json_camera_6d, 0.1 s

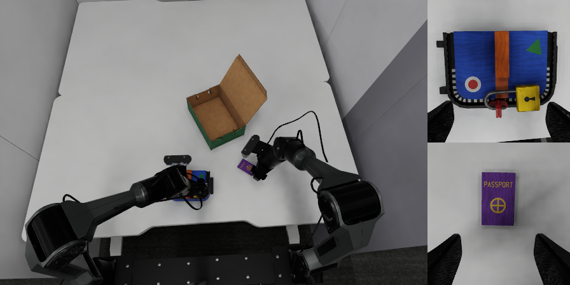R 157 82 929, -20 32 93, 55 -74 37, 62. L -92 147 859, 5 24 97, 100 1 -5, 84. Camera 939, -1 -44 -90
{"right": {"position": [0.157, 0.082, 0.929], "rotation": [-0.809, -0.587, 0.032, 0.555, -0.743, 0.374], "gripper": 0.062}, "left": {"position": [-0.092, 0.147, 0.859], "rotation": [0.022, -0.972, 0.234, 0.998, 0.009, -0.054], "gripper": 0.084}}

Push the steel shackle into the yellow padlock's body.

{"right": {"position": [0.156, 0.079, 0.929], "rotation": [-0.805, -0.593, 0.020, 0.558, -0.745, 0.366], "gripper": 0.062}, "left": {"position": [-0.083, 0.147, 0.860], "rotation": [0.012, -0.976, 0.216, 1.000, 0.008, -0.019], "gripper": 0.084}}
